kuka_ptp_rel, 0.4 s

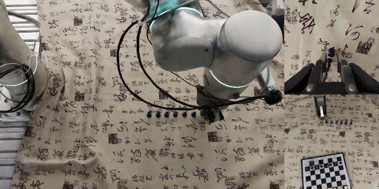R joints -7 -30 8 120 -7 59 -9, 539 -99 34, 0 0 -100, 25 -97 0, 19. Camera 357 -353 836, -1 37 -93, 100 -1 -1

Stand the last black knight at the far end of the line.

PTP_REL {A1 -0.14, A2 1.04, A3 0.19, A4 -0.69, A5 0.42, A6 -1.78, A7 -0.36}
GRIP(17.3)
